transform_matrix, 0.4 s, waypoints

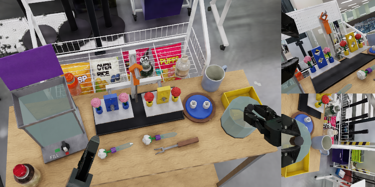R 479 -341 269, 80 13 -58, 15 -99 -1, 22. L 446 168 287, 90 -35 -26, -10 41 -91, 47. Camera 152 77 1088, 47 -8 -88, -17 -99 0
right matrix: 0.578 0.155 0.801 0.479 0.081 -0.988 0.132 -0.341 0.812 -0.011 -0.584 0.269; gripper: 0.022
left matrix: -0.419 -0.105 0.902 0.446 -0.846 0.406 -0.346 0.168 -0.330 -0.908 -0.259 0.287; gripper: 0.047

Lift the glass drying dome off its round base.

right matrix: 0.571 0.148 0.808 0.451 0.077 -0.989 0.126 -0.384 0.817 -0.010 -0.576 0.267; gripper: 0.007
left matrix: -0.419 -0.104 0.902 0.446 -0.845 0.407 -0.346 0.168 -0.331 -0.908 -0.258 0.287; gripper: 0.048
